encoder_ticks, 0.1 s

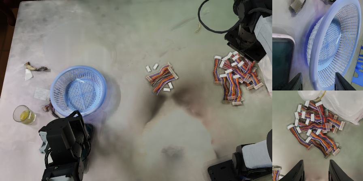R joints -11 87 81 -76 11 51, 275 -320 193, 10 -22 -97, -90 -44 1, 31. L joints -8 64 15 8 0 -90, 291 191 63, 75 -10 -65, 65 -9 76, 40. Camera 2 -2 864, 37 -1 -93, -30 -95 -11
1919,3033,2966,1183,2175,2633,31,1962,2772,2217,2141,2047,1022,40

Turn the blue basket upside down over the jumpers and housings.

1919,3033,2966,1183,2175,2633,32,1942,2827,2224,2183,2025,1004,41
